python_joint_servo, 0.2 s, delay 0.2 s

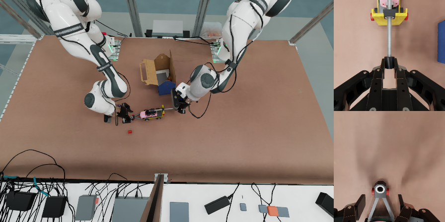R joints 21 36 1 -106 32 144 78, 580 -223 36, -5 32 -95, -99 -15 1, 59. L joints -24 31 -12 -108 -16 150 60, 537 96 102, 3 -32 -95, -99 -13 1, 20. Camera 839 28 932, -32 0 -95, -2 100 1
right.servo_j([0.372, 0.634, 0.021, -1.849, 0.551, 2.505, 1.361])
right.gripper.move(0.059)
left.servo_j([-0.420, 0.536, -0.201, -1.891, -0.271, 2.615, 1.051])
left.gripper.move(0.020)

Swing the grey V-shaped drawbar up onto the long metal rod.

right.servo_j([0.353, 0.681, 0.048, -1.826, 0.578, 2.534, 1.325])
right.gripper.move(0.050)
left.gripper.move(0.000)
